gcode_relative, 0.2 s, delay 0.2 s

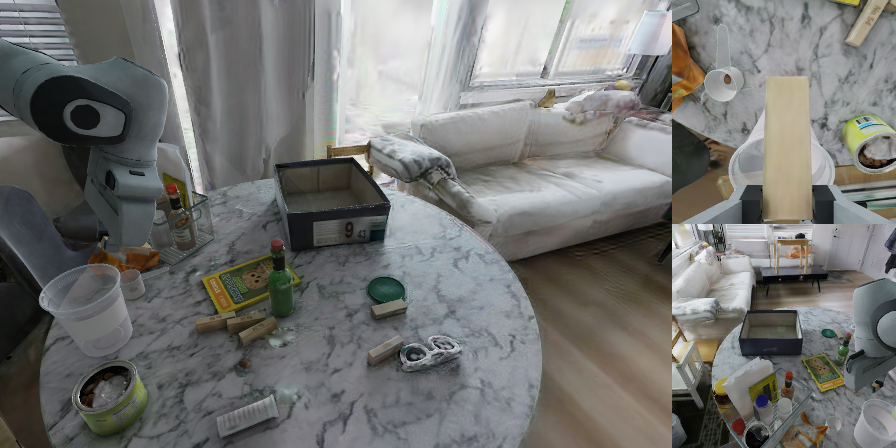R 387 58 207, -42 9 -90, -19 -98 -1, 25. Camera 216 -516 568, 69 46 -56, 57 -82 3

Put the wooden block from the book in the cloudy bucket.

G91 G1 X-19.4 Y6.2 Z-8.8 A0.6 B2.9 C0.1 S20.4
